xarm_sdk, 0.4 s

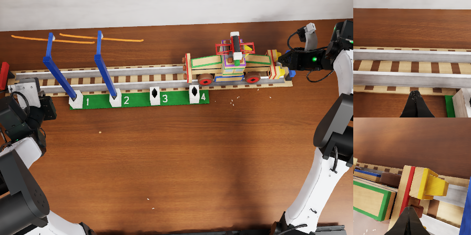R 539 -334 96, 48 57 -67, 25 -82 -52, 0. L 443 416 99, 87 6 -48, 7 -100 0, 0. Camera 29 22 899, 37 -1 -93, -4 -100 0
right.set_servo_cartesian([539.4, -334.4, 96.0, -142.2, -31.9, -5.6])
right.set_gripper_position(0)
left.set_servo_cartesian([442.9, 415.9, 98.7, 179.9, -61.2, 4.3])
left.set_gripper_position(0)

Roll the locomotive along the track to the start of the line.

right.set_servo_cartesian([537.3, -334.3, 87.2, -141.4, -31.8, -6.5])
left.set_servo_cartesian([443.2, 415.8, 99.1, 179.8, -61.4, 4.2])
